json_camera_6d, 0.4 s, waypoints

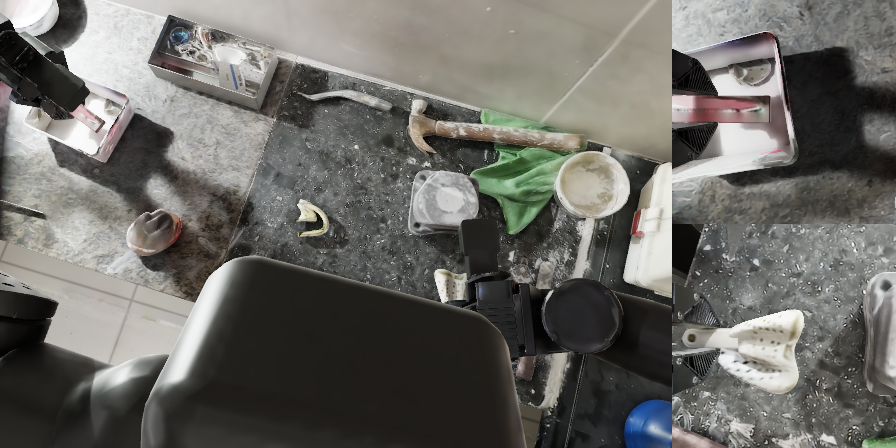R 187 159 892, 1 23 97, 100 -2 0, 18. L -452 -203 971, 1 21 98, -59 79 -17, 24. Camera 977, 0 -21 -98
{"right": {"position": [0.187, 0.159, 0.892], "rotation": [-0.022, -0.973, 0.228, 1.000, -0.023, 0.000], "gripper": 0.018}, "left": {"position": [-0.452, -0.203, 0.971], "rotation": [0.809, 0.573, -0.130, -0.588, 0.792, -0.166], "gripper": 0.024}}

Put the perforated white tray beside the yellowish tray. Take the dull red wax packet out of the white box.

{"right": {"position": [0.135, 0.102, 0.845], "rotation": [-0.411, -0.891, 0.191, 0.911, -0.404, 0.077], "gripper": 0.000}, "left": {"position": [-0.404, -0.198, 0.910], "rotation": [0.884, 0.458, -0.090, -0.467, 0.865, -0.185], "gripper": 0.000}}
